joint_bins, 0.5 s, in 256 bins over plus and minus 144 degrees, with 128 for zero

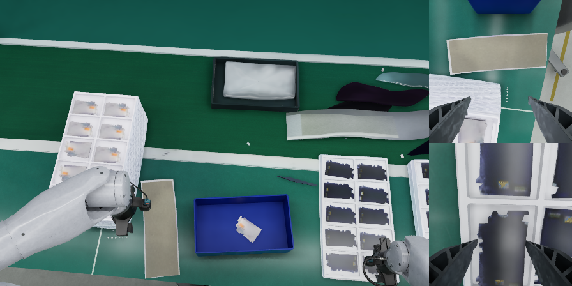R joints 64 -18 -128 -98 15 -3 25, 180 -502 21, 1 0 -100, 100 -3 1, 54. L joints -56 -23 61 -130 -34 50 -61, 278 238 234, 0 0 -100, -100 -6 0, 67. Camera 74 -14 1277, 37 2 -93, 3 -100 -1

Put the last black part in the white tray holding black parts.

128 128 128 128 128 128 128 205 130 127 127 128 127 128 129 209
